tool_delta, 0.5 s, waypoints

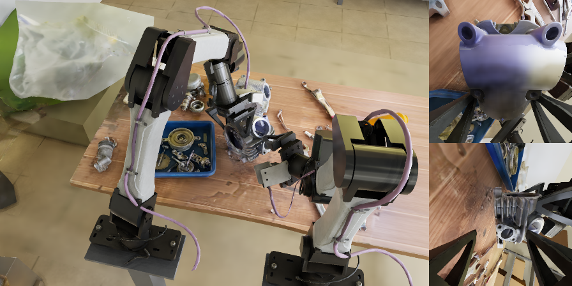R 146 757 573, -54 43 72, -26 -90 35, 79. L 55 735 630, 29 89 -36, 53 -46 -71, 82. Camera 829, 0 78 62, 100 0 0

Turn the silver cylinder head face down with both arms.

R501551456495503499499 L501505509511500497459
